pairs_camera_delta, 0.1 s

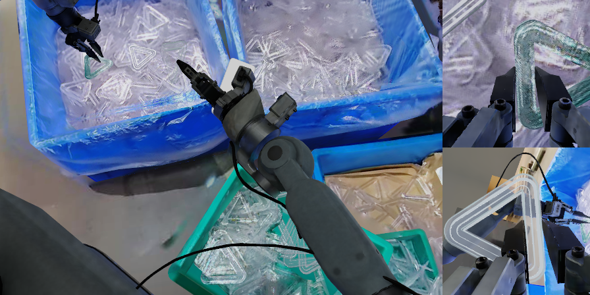R -79 -167 733, -66 -66 36, 33 18 93, 16. L -364 -268 1074, 28 47 83, -38 85 -36, 16. Camera 1208, 0 -38 -92

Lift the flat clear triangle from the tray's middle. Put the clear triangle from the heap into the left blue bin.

R: position x=-4 y=-3 z=+2 rotation rx=-0.4 ry=-0.8 rz=+0.2 grip=-16 | L: position x=-3 y=-3 z=+6 rotation rx=+0.0 ry=-0.2 rz=-0.4 grip=-16
